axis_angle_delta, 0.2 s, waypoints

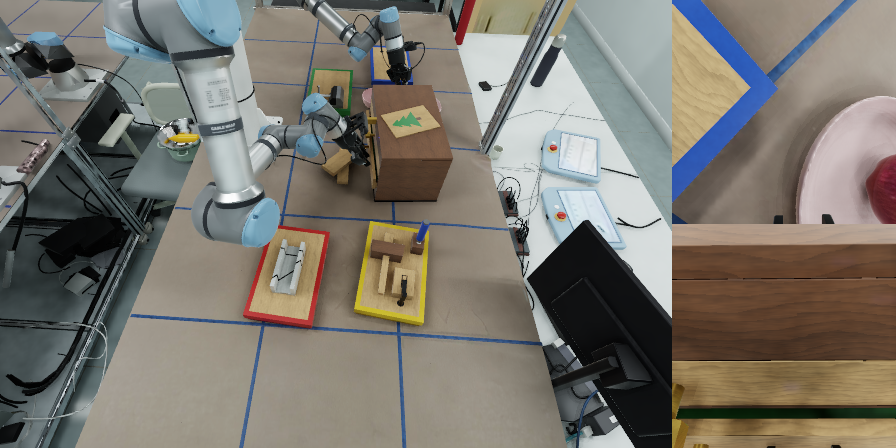R 491 -191 90, 61 5 -79, 7 -100 -1, 40. L 657 312 62, 32 -32 -89, 64 -62 46, 30. Camera 415 -1131 1006, -2 57 -82, 100 5 1

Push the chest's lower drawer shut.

right position: 0.6 0.0 0.0; rotation: -0.83 -0.54 0.13 0.2; gripper: 4.0
left position: 0.0 0.0 0.0; gripper: 3.0
